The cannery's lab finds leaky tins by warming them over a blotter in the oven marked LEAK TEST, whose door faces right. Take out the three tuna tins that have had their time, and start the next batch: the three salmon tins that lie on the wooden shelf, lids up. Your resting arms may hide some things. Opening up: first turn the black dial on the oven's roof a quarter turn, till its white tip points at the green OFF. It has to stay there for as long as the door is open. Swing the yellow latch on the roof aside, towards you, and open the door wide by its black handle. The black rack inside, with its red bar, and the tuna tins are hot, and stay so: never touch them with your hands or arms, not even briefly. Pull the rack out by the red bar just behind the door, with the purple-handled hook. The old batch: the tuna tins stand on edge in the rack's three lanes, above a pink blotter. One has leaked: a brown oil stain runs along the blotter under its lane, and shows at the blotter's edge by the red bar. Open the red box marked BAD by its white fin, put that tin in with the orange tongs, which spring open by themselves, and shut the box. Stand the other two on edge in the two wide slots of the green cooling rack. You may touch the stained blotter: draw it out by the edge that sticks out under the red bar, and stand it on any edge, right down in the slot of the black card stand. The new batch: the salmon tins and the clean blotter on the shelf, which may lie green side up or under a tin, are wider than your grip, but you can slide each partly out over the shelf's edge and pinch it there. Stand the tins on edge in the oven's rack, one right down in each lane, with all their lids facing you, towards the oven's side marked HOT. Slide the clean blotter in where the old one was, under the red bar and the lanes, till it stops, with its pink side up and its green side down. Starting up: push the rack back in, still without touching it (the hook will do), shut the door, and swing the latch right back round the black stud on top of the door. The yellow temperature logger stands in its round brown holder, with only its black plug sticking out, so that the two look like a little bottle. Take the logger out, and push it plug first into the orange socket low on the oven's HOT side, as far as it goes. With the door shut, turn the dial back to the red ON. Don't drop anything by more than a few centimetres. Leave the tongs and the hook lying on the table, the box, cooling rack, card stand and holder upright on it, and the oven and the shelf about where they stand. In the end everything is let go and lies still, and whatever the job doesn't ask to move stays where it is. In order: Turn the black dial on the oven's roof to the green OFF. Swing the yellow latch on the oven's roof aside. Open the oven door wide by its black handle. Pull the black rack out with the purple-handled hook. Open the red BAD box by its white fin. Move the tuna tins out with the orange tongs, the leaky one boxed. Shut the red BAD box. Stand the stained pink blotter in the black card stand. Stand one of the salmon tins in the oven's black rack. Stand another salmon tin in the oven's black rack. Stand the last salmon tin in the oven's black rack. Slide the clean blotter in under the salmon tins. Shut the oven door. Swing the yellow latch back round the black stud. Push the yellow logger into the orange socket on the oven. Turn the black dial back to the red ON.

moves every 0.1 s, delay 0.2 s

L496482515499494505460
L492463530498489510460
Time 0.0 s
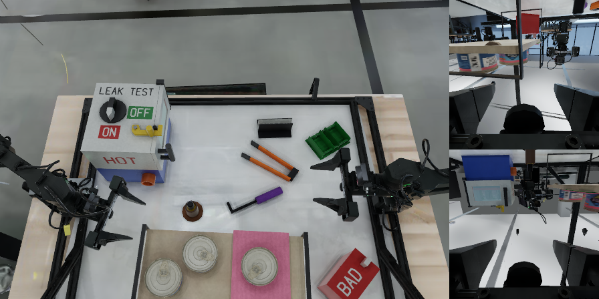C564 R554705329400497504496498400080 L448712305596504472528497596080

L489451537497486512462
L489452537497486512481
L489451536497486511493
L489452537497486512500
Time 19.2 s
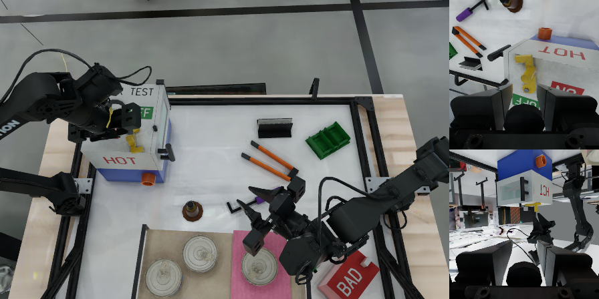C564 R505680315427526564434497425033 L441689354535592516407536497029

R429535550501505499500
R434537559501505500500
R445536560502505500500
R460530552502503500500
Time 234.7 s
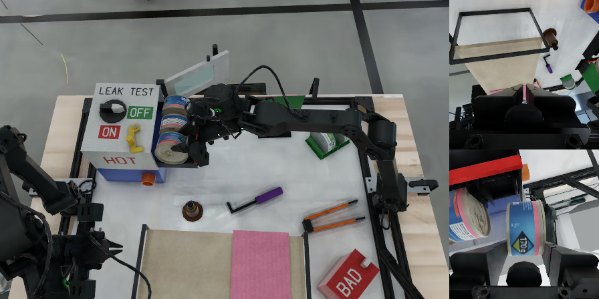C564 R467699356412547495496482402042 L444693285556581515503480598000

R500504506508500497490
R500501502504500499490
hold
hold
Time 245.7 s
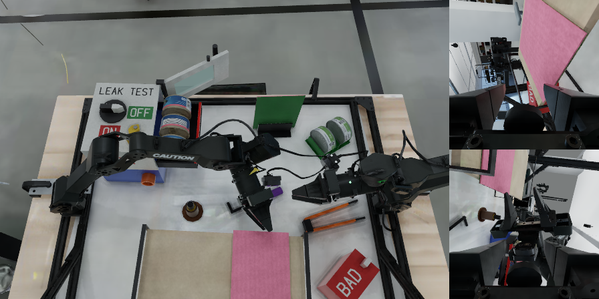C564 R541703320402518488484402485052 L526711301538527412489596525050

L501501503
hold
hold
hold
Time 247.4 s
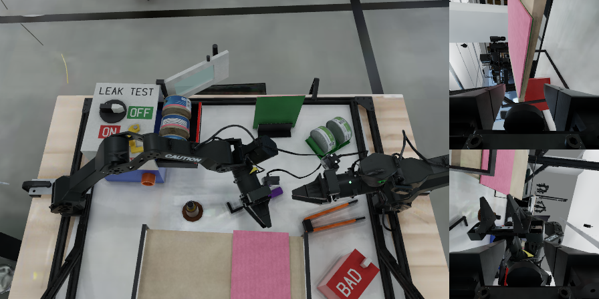C564 R541703320402518488484402485052 L527723302537523410491597521050

L503504493
L504502493
L504501492
L503500493
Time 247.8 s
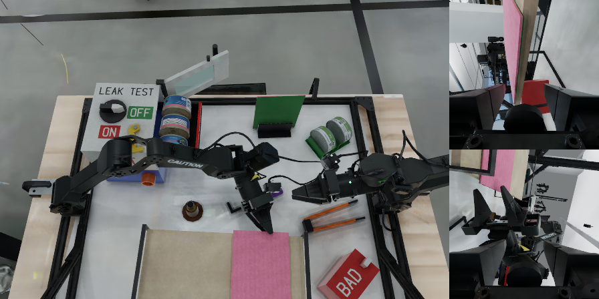C564 R541703320402518488484402485052 L528725299537524410490597521050

L503500494
L503501495
L503500496
L502500496
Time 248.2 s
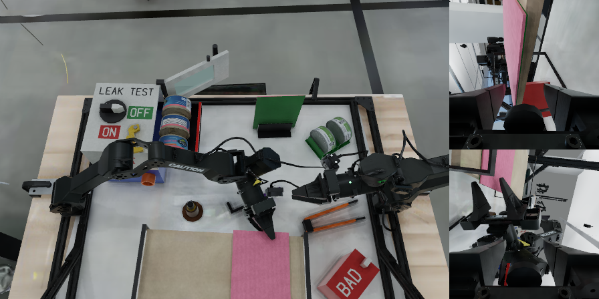C564 R541703320402518488484402485052 L529726296537524410490597521050

L502500496
L502501495
L502501496
L502500496
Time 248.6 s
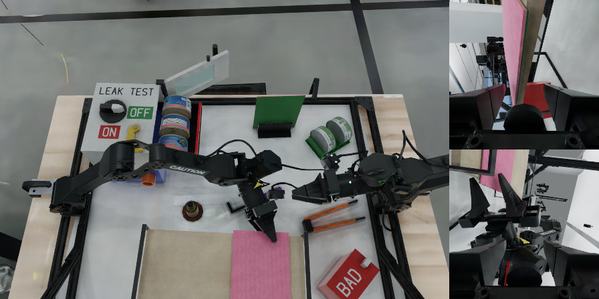C564 R541703320402518488484402485052 L530726295537524410490597521050

L502500496
L502499495
L503500495
L503500496
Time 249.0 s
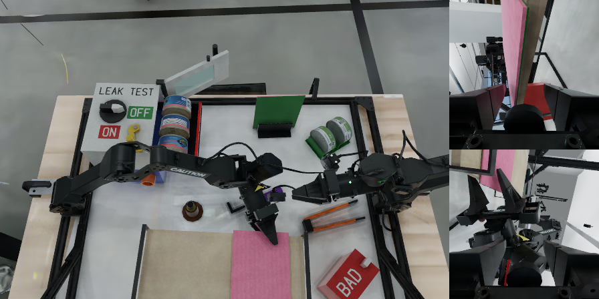C564 R541703320402518488484402485052 L530726293537524410490597522050

L502500496
L502500498
hold
hold
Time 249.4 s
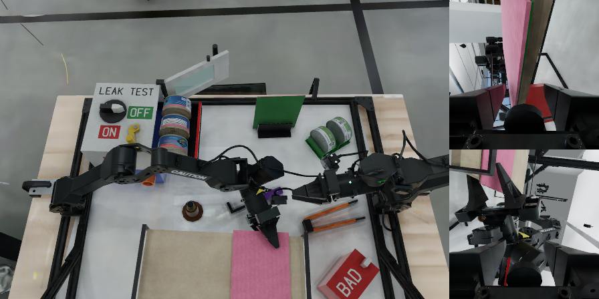C564 R541703320402518488484402485052 L531726291537524410490597522050

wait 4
L500505500
L501512500
L501510500
L500505500
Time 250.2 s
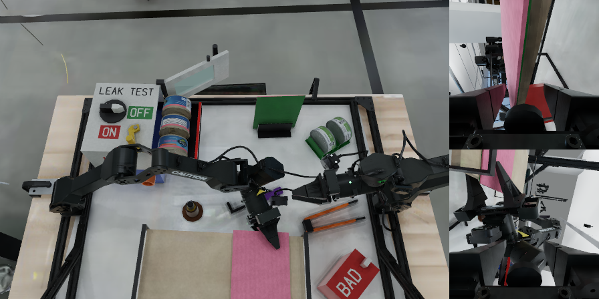C564 R541703320402518488484402485052 L531728291537523410491597521051

L500503506
L500503511
L500503512
L500504512
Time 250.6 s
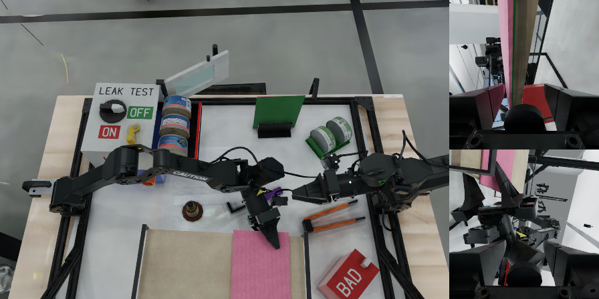C564 R541703320402518488484402485052 L532728293537523410491597521052

L500503510
L500503509
L501503509
L500503505
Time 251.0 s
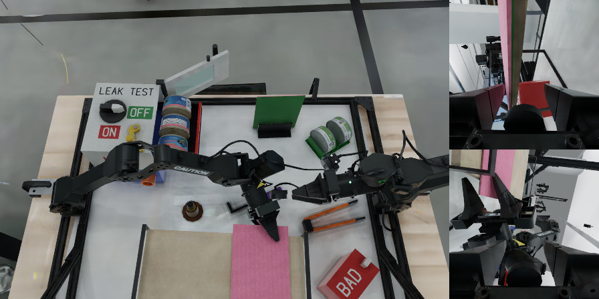C564 R541703320402518488484402485052 L532728297537523410491597521052

L500503503
L500504500
L501497504494500497500
L502491507488500495500
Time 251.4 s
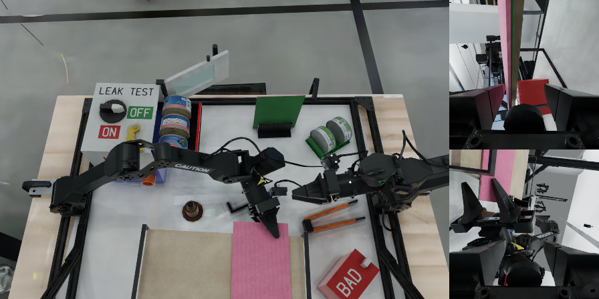C564 R541703320402518488484402485052 L532728298537523410491597521052

L503488509484500494500
L503484508484501493500
L501491504491501496500
L500497502
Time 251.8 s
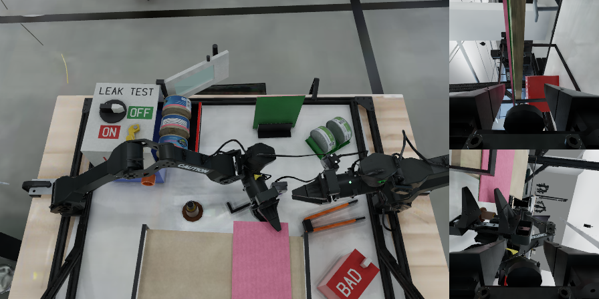C564 R541703320402518488484402485052 L534724301539502408499600502052

hold
hold
hold
hold
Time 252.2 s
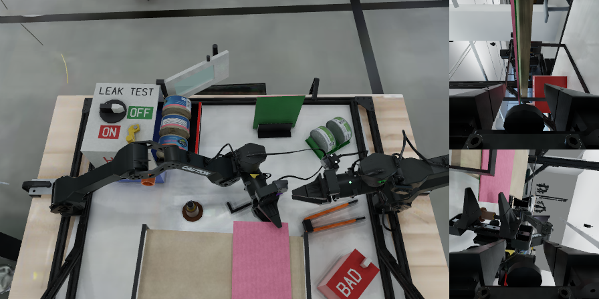C564 R541703320402518488484402485052 L534723302539500408500600499052

hold
L499497499500500500479
L499496499500500500479
L500497500500500500460
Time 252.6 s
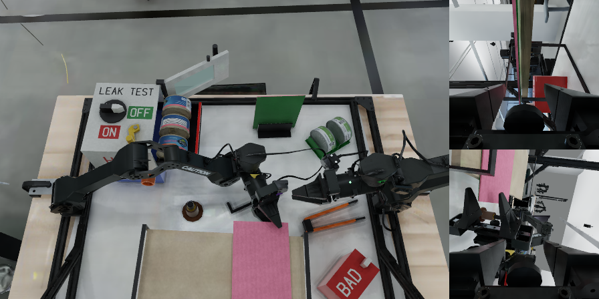C564 R541703320402518488484402485052 L534723302539500408500600499043

L500499500500500500468
L500500500500500500482
hold
hold
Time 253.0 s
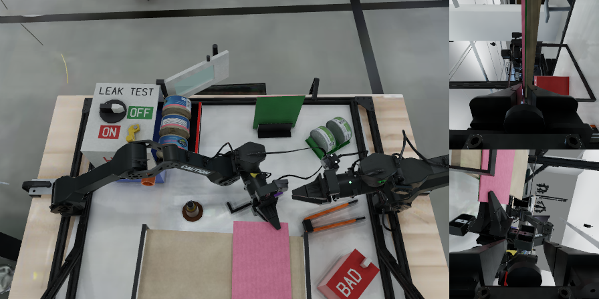C564 R541703320402518488484402485052 L534722302539500408500600499003

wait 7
L496483501
L492467503
L483462506
L477464510
L473467511
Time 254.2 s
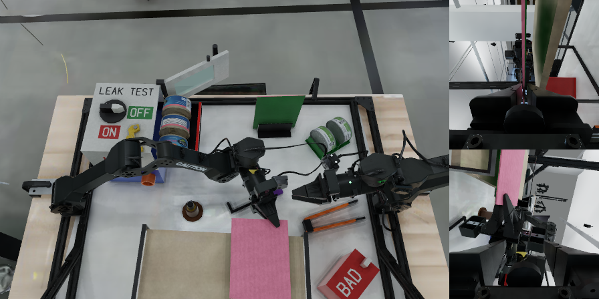C564 R541703320402518488484402485052 L531711303539499408500600499003

L473466511
L484480506
L495493502
hold
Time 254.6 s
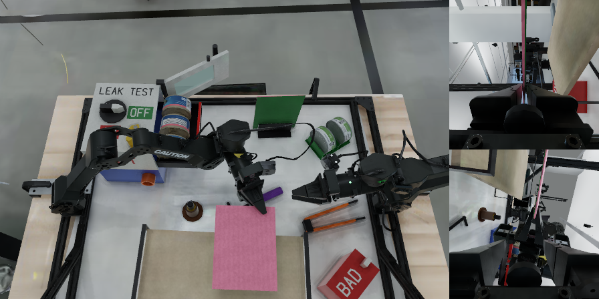C564 R541703320402518488484402485052 L522699307539499408501600499003

hold
hold
hold
L498489518500495500498
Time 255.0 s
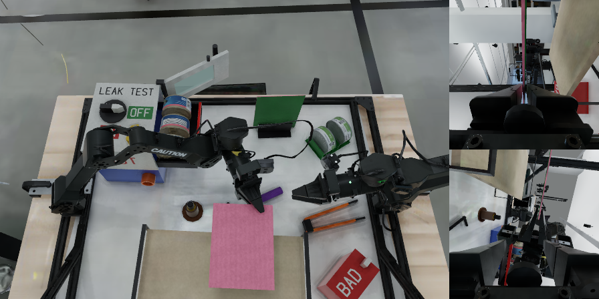C564 R541703320402518488484402485052 L521699306538499408500600499003

L489466557500483500499
L477449585500474500499
L475457572500477500499
L487481533500489500498
L497497505
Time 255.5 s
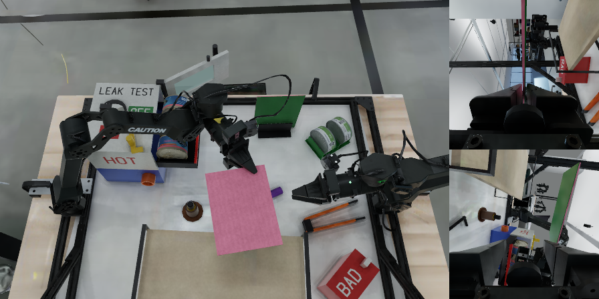C564 R541703320402518488484402485052 L515683333563499422501600500003

hold
hold
hold
hold
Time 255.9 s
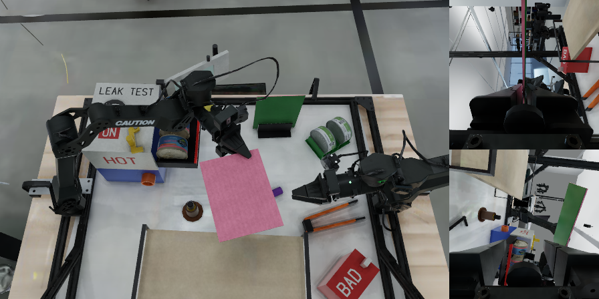C564 R541703320402518488484402485052 L515683334564500423500600499003

R488479500495496504478
R475458501491493508478
R470446501488492511487
R470448500488492510500
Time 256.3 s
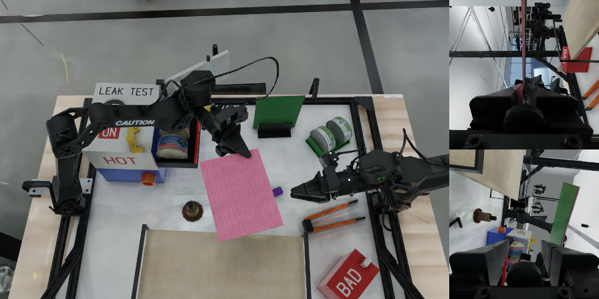C564 R536694320402510482491401491032 L515683334564500423500600499003

R482469500493496506500
R494490500498498502500
hold
hold
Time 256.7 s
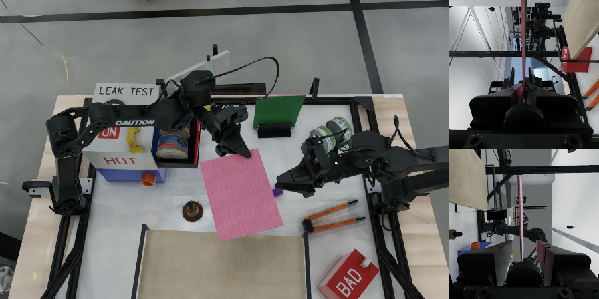C564 R528682320403500476499400502031 L515682334564500423500600499003

hold
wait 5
R497499499
R494500498
R493499498
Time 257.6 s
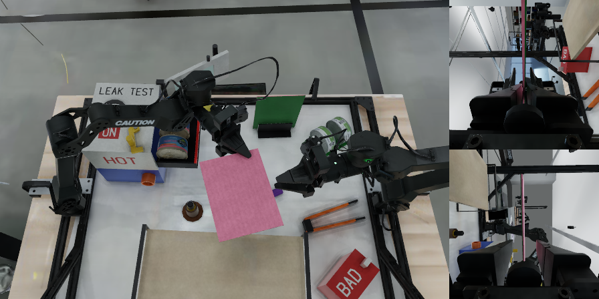C564 R528683320403501475498400502031 L515683334564500423500600499003

R494498499
R494499499
R494500499
R496499499
